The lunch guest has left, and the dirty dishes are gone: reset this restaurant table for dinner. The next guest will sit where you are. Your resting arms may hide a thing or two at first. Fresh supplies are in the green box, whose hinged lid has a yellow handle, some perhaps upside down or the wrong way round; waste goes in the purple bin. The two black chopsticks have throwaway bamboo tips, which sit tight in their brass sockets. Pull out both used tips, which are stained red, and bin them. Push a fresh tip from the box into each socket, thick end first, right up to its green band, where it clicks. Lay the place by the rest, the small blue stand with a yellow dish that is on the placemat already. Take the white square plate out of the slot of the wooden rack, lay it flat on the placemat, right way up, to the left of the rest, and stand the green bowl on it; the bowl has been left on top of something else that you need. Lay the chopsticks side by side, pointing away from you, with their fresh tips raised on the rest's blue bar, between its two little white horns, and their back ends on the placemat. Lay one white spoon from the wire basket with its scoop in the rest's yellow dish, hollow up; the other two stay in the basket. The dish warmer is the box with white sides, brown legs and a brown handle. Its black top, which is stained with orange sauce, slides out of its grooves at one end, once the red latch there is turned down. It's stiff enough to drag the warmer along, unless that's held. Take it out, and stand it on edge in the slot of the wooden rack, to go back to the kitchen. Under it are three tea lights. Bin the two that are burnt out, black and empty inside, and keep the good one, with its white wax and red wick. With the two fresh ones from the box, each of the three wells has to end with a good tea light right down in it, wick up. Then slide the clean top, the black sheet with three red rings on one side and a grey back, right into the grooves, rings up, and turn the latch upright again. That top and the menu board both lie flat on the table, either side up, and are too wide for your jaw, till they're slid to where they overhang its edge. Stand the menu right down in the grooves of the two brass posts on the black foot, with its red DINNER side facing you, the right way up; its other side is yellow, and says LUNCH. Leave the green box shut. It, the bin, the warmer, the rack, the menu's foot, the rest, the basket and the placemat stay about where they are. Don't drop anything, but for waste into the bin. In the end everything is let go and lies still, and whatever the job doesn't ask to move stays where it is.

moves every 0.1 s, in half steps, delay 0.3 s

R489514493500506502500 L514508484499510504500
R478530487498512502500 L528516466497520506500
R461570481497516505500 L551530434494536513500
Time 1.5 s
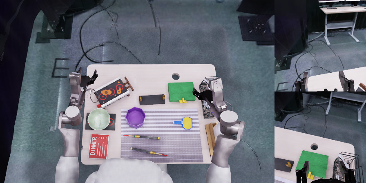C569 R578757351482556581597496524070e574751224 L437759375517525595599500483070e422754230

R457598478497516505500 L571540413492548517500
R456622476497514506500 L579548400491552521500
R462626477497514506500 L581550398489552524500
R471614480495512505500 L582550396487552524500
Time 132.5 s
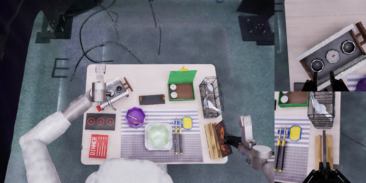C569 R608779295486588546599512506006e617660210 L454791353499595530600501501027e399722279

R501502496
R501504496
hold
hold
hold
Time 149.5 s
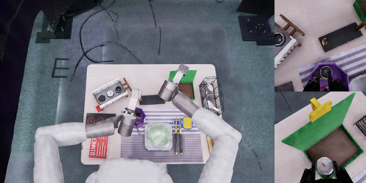C569 R550792361526587542586499449037e588718281 L491794340514588545596499472024e409722285

R429546393500470500490 L421486602487486506500
R438578404500474500490 L435486586489488506500
R458594429498482498490e487526492 L458490558490492503500
R469590454498488500490e480524499 L470492545494494503500
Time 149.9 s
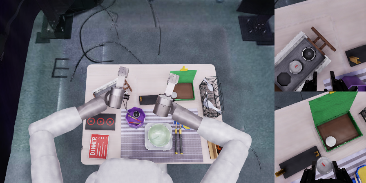C569 R537791344517586547594500466037e593718277 L475793358507593535598500480028e409716289

R488568484 L485496524
R497556492 L490496517
R498536500 L497496508
R498522498 L499496506
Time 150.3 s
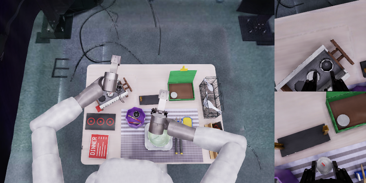C569 R531808334513587548597500475037e592722275 L468792367504595531599501484028e412712292

R496510501 L500496502
R496504501 L502496502
R494500503 L502496502
R494500501 L500496502
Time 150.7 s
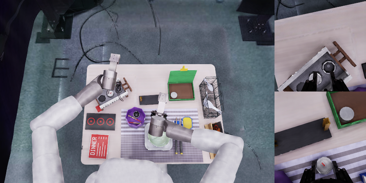C569 R531813334513587548597499474037e590724274 L468792368504595531599501484028e412712292

R494500501 L500496502
R496500501 L500496502
L500498502
L500498502
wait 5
R498500500500500500514
R498500500500500500510
R500500500500500500508
hold
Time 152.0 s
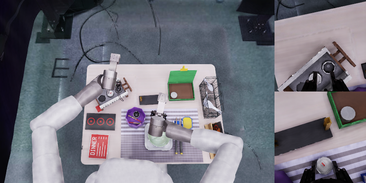C569 R531813334513587548597500475042e590725274 L468791368504595531599501484028e412712292

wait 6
R500476502 L500518500498498500492
R500452502 L498536498498498500492
R520420529498514500500 L499556494498500500489
R544404554498526502500 L499564492500500500493
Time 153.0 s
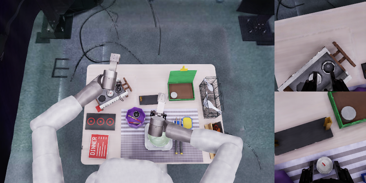C569 R531811333513587547597499475046e591723275 L468793369504595531599501484024e413713292

R569422589502538502500 L499554492
R585456603500548502500 L499542492
R582494596500546500500 L499528496
R566514584500540500500 L501520496
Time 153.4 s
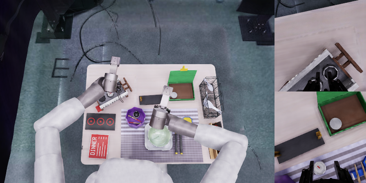C569 R539798342519588543592499460046e592720277 L468802368504595531599502484016e415715291

R542526555500528502500e470492528 L501512496
R528522539502518502500e477488525 L501506496
R517514524500508498500 L502504498498500498484
R510508515500506498500 L502504498498500498484
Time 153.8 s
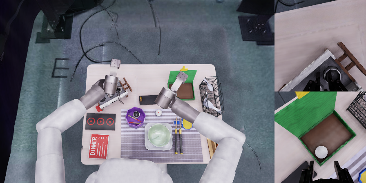C569 R553800357530589535576500435046e588718281 L468806368503595531599502484016e416716291

R499502508 L502502498500500500493
R496498503
R496498503
R496498503
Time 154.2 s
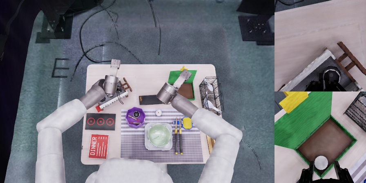C569 R556803360533588534573499432046e585717283 L468806368503595531599502484004e416717291

hold
R496498501
R496498501
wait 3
L498492500
L498484502
L501456504
L501432506
L519432479504502497497
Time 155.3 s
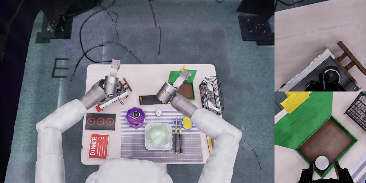C569 R555802360532588534573499432046e585717284 L467804367503595530599502484004e415716291

L536444451506506497497
L557470413505512495497
L564490394507514495497
L570502381505516495497
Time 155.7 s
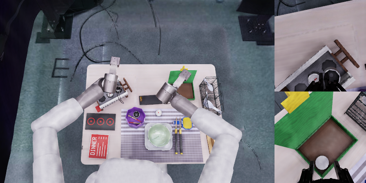C569 R555802360532588534573499432046e585717284 L471793361504594533598502482004e410715289

L568502381506516497497
L567500384508514497497
L566500382508514497497
L552522410504512497497
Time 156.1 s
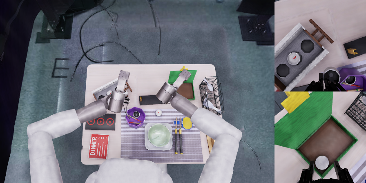C569 R555802360532588534573499432046e585717284 L483792342509593537597501475004e407719286

L538540438502508498497
L514546472e512506502
L508542487e509496509
L499526504
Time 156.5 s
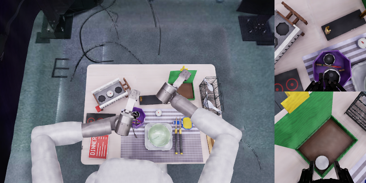C569 R555802360532588534573499432046e585717284 L493797323513591540595501468004e408724283

L501514504
L503506504
L504502501
hold
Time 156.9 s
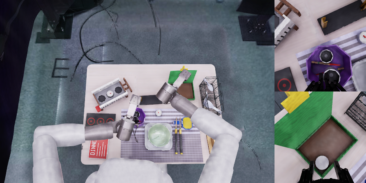C569 R555802360532588534573499432046e585717284 L493802323513591540595501468004e409724283

hold
L502500502500500500515
L502500502500500500515
L500500500500500500511
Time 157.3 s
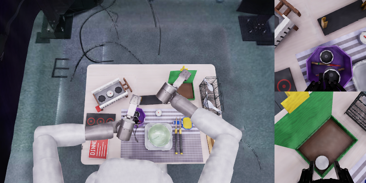C569 R555802360532588534573499432046e585717284 L493802323513591540595501468004e409725283

hold
hold
hold
hold
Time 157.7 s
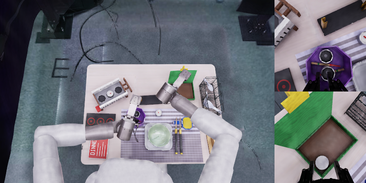C569 R555802360532588534573499432046e585717284 L493802323513591540595501468017e409725283

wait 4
R502506502
R503510504
R502512502
R502514500
R502518500e497494506
R502516500e497492508
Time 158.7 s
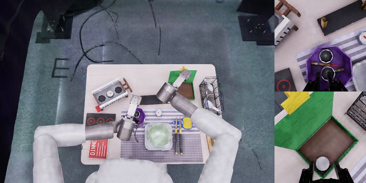C569 R555803361532588534573500432046e584717284 L493802323513591540595501468017e409725283

R503510504
R503512506
R503514504
R502516500
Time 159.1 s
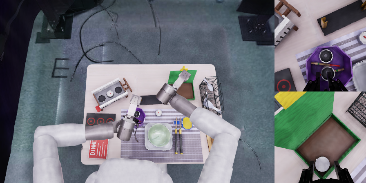C569 R555806361532588534573499432046e583717285 L493802323513591540595501468017e409725283

R502518498
R502516498
R501516496
R502518498
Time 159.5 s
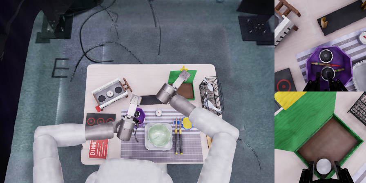C569 R555808362532588534573500432046e582718285 L493802323513591540595501468017e409725283

R502516498
R499514496500500500494
R497514494500498500494
R499512494
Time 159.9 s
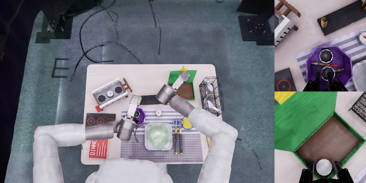C569 R556811362532588534573499432046e581719285 L493802323513591540595501468017e409725283

R501506496
hold
hold
hold
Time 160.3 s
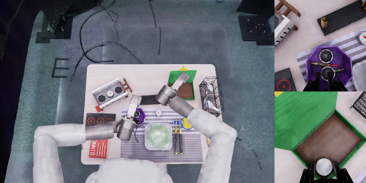C569 R555812361532588534574500432041e581719285 L493802323513591540595501468017e409725283

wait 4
R500502500500500500460
R500502500500502500460
R500500500500502500463
R500502498500500500463
R500502498500500500463
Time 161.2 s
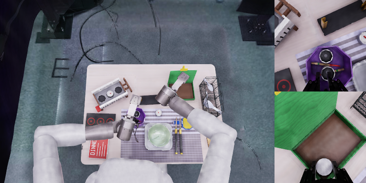C569 R555812361532588534574500432037e581719285 L493802323513591540595501468017e409725283

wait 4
R502478500 L502476500
R504454501 L502454500
R486418500514504514490 L498422512503512477500
R463396495528506528490 L489402520502524457500
R444398477538508543490 L470398528503526447516
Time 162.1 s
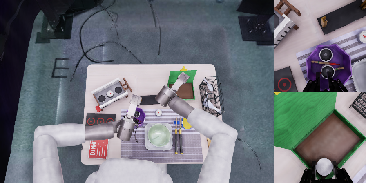C569 R555809360532589534574499432037e585718283 L493798322512591539595501468017e405722282

R431404469546510552490 L472402530504528441516
R429420455542508555490 L466412529504528443523
R459456469522502531490 L471448520504516467515
R461460469521504533490 L471450522502514467508
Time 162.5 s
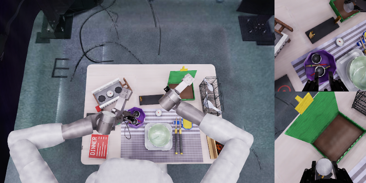C569 R544789358510582556564538433037e597715275 L492779325553578532579467449030e387713275

R472466486518504526490 L488460512500512474500
R459466469519502536490 L472448528504514467510
R441444470530502554490e524530422 L481422521505526447510
R431444453527498563490e519538404 L463420535504524443507
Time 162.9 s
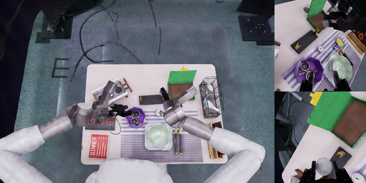C569 R533778352489569571547567442037e605717261 L489767327578558523558447438046e376706265

R434454449523498565490 L464430531503522447500
R435458451519494566490 L477452523503514461500
R433462451517490564490 L486470518503510475500e516524510
R435462456517488564490e473554419 L493482509502508484500e513520506
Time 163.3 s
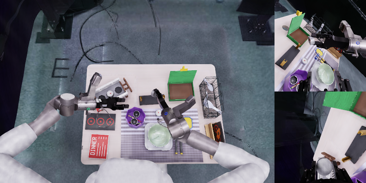C569 R518765344461541583510591460037e608723248 L484750331597523508521433429054e375706263

R431470457513484567490e456566419 L495486511501502490500
R440482460509482563490 L499494506
R442486464508480557490 L503496504
R459488477508484541490e447548469
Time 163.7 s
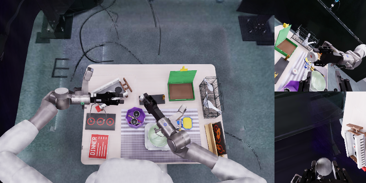C569 R502755335439505579470591471037e603731236 L482746333599512503511432427054e376708265

R468498484504488530490e445546465
R485500496500496518490
R492500499501498510490
R496496501503498506490e480514485
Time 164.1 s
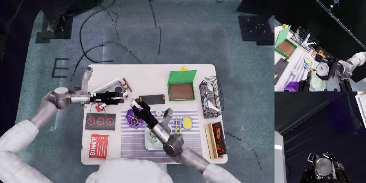C569 R494753330432484572450581470037e596739230 L483746333599512503511432427054e377708265

Re484510486
R503500504
hold
hold
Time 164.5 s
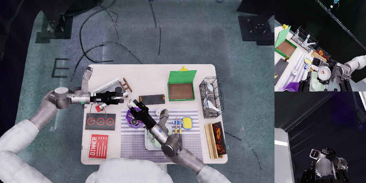C569 R493753329432480571446579470037e592742227 L483746333599512503511432427054e377708265

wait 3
L515510492500500498493
L530522486498500498493
L537526479498500500495
L536522481
L526514484
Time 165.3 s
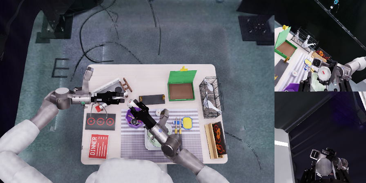C569 R493753329432480571446579470037e591742226 L486748332599511504511432428048e378710265

L518512487
L509506493
L503504495
L502502498500500500460
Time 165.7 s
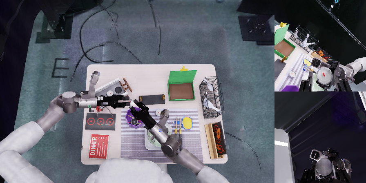C569 R493753329432480571446579470037e591742226 L491751330599511504511432428048e379712266

L502502498500500500460
L500504498500500500463
L500504498500500500463
L500504498500500500463
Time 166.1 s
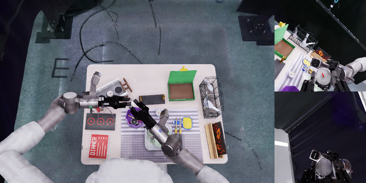C569 R493753330432481571446579470037e591742226 L491751330599511504510432428037e379712266

hold
hold
hold
hold
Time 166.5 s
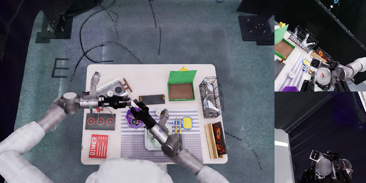C569 R493753330432481571446579470037e591742226 L491751330599510504510432428037e379712266

hold
R500498500500500500514
R500498500500500500514
R500498500500500500512
R502504502
R502504502
R502504502
R502504502
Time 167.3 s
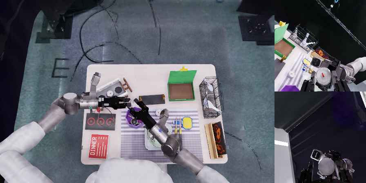C569 R493752329432480571446579470049e592742226 L491751329599511504510432428037e379712266

R502504500
R502504500
R502504500
R502504500
R502504500
R500504500
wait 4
R517512494 L481496511501500506490
R537520487 L463492523501500510490
R558532512503508475500e512488468 L457532554509500535490
R566534541505516451500e510488472 L460576576514498561490
R569522561508520442491 L467586585516500569490
R559518564510516438491 L469582585516504569490
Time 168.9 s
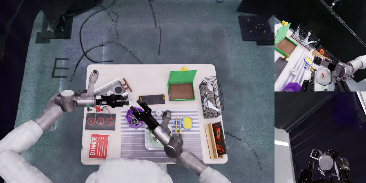C569 R499757329431485571452583471049e594740225 L486754334597523504518435426037e380709268

R556512569509510436486 L470584587514506569490
R556508571509508434490e515490536 L470584587512506569490e579488576
R558508571507504434485e510492545 L471584583511508567490e595490574
R556508571505502437489 L475582578509508563490
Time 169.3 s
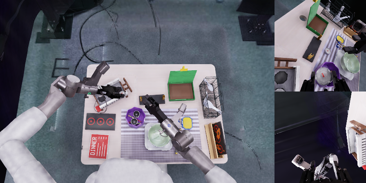C569 R513764343441515579498598479036e598737227 L477776353569572507546464419037e391704282

R557508575505498435484 L481574551504506542490
R555510573503494433489 L491566523501502520490
R557510575499490434488 L489560508499500508490
R557508575497488436493 L496554499
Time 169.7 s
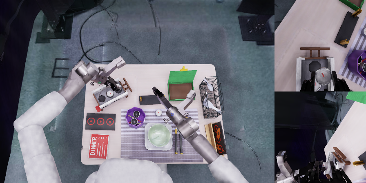C569 R525769357454540579544588481017e600734239 L473791366540591509552486415037e406704293

R557508577495484436489 L495538497
R555508575493482438493e477482584 L497528494
R553506577491478439500e469480585 L497514496
R553510575488478441500 L497508496
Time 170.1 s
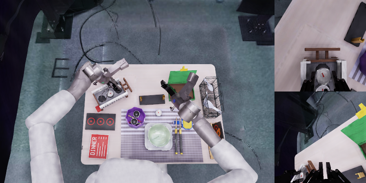C569 R537774370471562573581556484001e599730255 L473799367538592509552487416037e412706294

R548506572487478447500 L497504496
R543506565485478452500 L497504496
R531500550489484465500 L497504496
R519498538493488477500 L496506499
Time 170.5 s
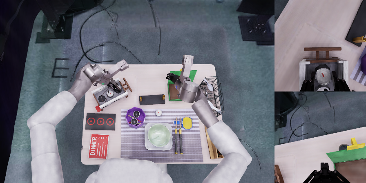C569 R547778382487576563598521494000e594725268 L473800367538592509552487416037e412707294

R511498523496492486500 L496506499
R506498513497496490500 L498504498
R501498506
R497498505
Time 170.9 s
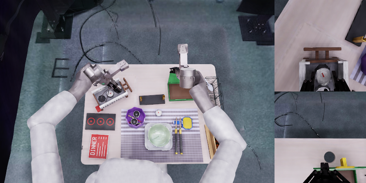C569 R553779389497582557600501503000e589720279 L473800367538592509552487416037e412707294

R496498503
R496498501
R496498501
hold
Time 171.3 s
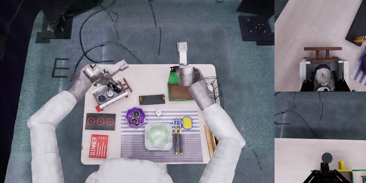C569 R553779390498583556600500503000e588719280 L473800367538592509552487416037e413707294

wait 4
L500508500
L502516500
L502514502502500500490
L503510506
L501506506510500499490
L501504504516500496490
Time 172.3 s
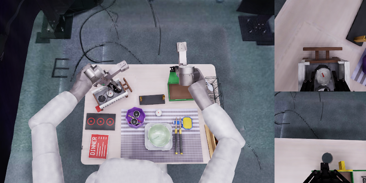C569 R553779390498583556600500503000e588719280 L473803367538592509552487415037e412708294

L497504496517500494490
L499504494521500493490
L499502494515500494490
L499502492510500497490
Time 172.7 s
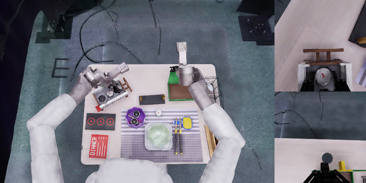C569 R553779390498583556600500503000e588719280 L473804368540590518551495414037e409710292

hold
hold
hold
hold
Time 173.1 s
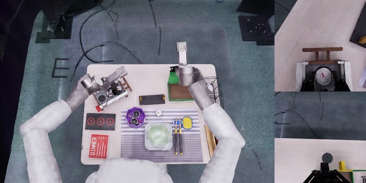C569 R553779390498583556600500503000e588719280 L473804367542587525551501414037e404712289

L498500502500500500514
L500500502500500500505
hold
hold
hold
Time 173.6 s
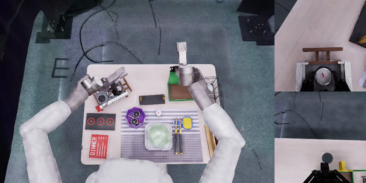C569 R553779390498583556600500503000e588719280 L473804367542587525551501414043e404712288

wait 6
L498488502
L498478502
L498448502
L500426502
